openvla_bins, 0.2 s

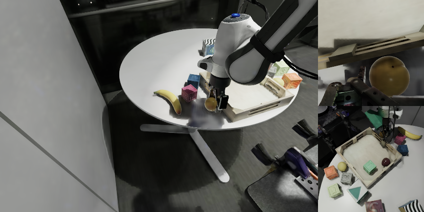R 234 -7 693, 8 70 71, 6 71 -70, 87. Camera 547, -7 -69 -72

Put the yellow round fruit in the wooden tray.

128 128 128 128 128 128 254
